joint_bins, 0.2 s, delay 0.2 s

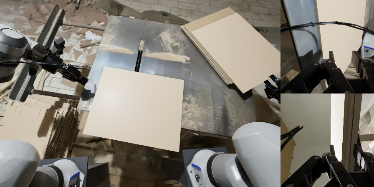R joints -74 50 -1 -113 82 87 109, 380 -691 47, 91 40 0, 0 1 -100, 38. L joints -120 -32 132 -133 -25 117 -127, 393 221 80, -34 -77 -54, -21 -50 84, 36. Camera 76 2 676, 38 -5 -92, -6 -100 3

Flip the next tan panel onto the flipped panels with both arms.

130 129 128 129 129 128 128 140 128 128 128 128 128 128 128 106
